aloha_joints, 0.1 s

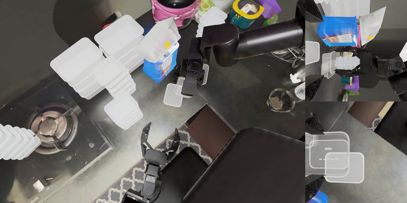R joints -67 -70 94 -114 17 12 66, 355 -295 86, 0 0 -100, 81 58 0, 77. L joints -1 34 -63 -91 12 -31 6, 279 -94 128, 57 -82 0, -82 -57 0, 97. Camera 181 51 891, 24 -21 -95, -66 -75 0
[-0.017, 0.586, -1.104, -1.596, 0.204, -0.541, 0.112, 0.94, -1.165, -1.222, 1.647, -1.994, 0.291, 0.206, 1.146, 0.75]

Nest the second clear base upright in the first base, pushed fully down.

[-0.010, 0.608, -1.102, -1.636, 0.205, -0.524, 0.121, 0.95, -1.167, -1.260, 1.645, -1.937, 0.288, 0.130, 1.122, 0.65]
